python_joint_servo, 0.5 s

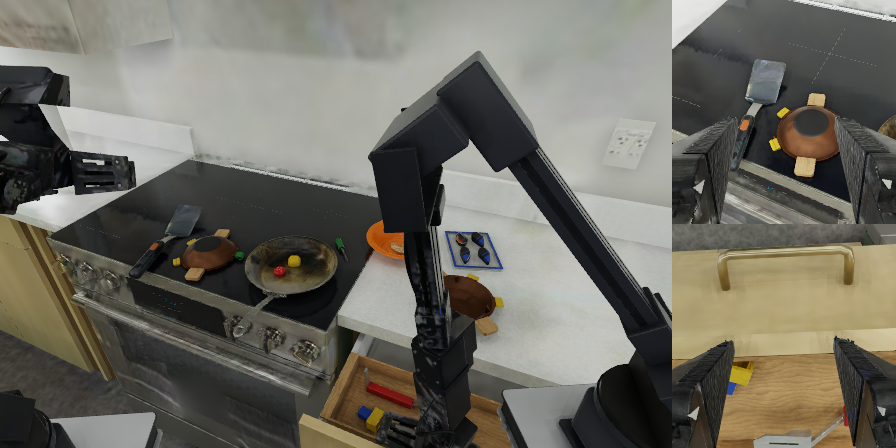R joints 68 43 60 -150 15 66, 91 -141 -18, 9 -5 -99, 49 87 0, 59. L joints 3 -29 62 17 -15 -11, 358 305 348, 94 -1 -34, -3 -100 -4, 58. Camera -186 16 596, 84 -6 -54, -8 -100 0
right.servo_j([1.192, 0.748, 1.046, -2.611, 0.266, 1.158])
right.gripper.move(0.059)
left.servo_j([0.045, -0.513, 1.087, 0.304, -0.269, -0.200])
left.gripper.move(0.058)

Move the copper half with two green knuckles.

right.servo_j([1.138, 0.687, 1.080, -2.386, 0.306, 1.030])
right.gripper.move(0.060)
left.servo_j([0.053, -0.277, 0.988, 0.433, -0.266, -0.292])
